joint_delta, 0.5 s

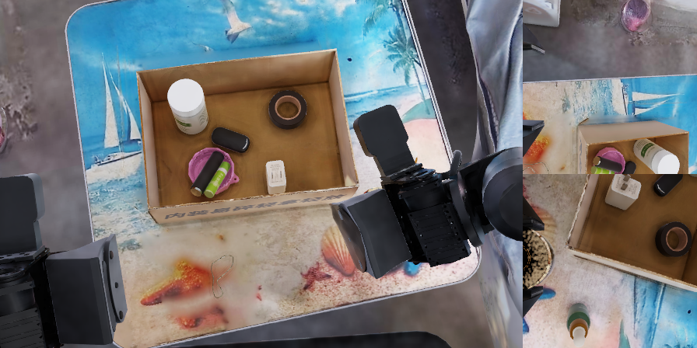R joints -15 -47 50 -113 -102 47 -64, 334 -159 97, 29 5 -96, 21 -98 1, 53. L joints 6 62 -20 -131 109 44 66, 327 237 180, 42 -3 -91, -7 -100 0, 64. Camera 164 36 985, 27 -6 -96, -20 -98 0

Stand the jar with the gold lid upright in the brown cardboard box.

R435615460543375434293459 L500500500500500500500501
